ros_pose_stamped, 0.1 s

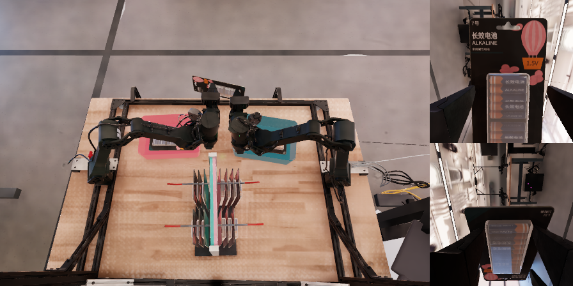R 244 -65 239, 100 4 -1, -1 0 -100, 50. L 259 20 240, 100 -4 -1, 1 0 100, 79. Camera -312 -7 1026, 42 2 -91, 1 -100 -1
right_pose: {position: {x: 0.2436, y: -0.0653, z: 0.2388}, orientation: {x: -0.513, y: 0.493, z: -0.487, w: 0.506}}
right_gripper: {position: 0.0500}
left_pose: {position: {x: 0.2589, y: 0.0197, z: 0.2399}, orientation: {x: 0.512, y: 0.493, z: 0.486, w: 0.508}}
left_gripper: {position: 0.0788}

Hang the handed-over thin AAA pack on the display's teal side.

right_gripper: {position: 0.0078}
left_pose: {position: {x: 0.2638, y: 0.0199, z: 0.2397}, orientation: {x: 0.512, y: 0.493, z: 0.486, w: 0.509}}
left_gripper: {position: 0.0794}
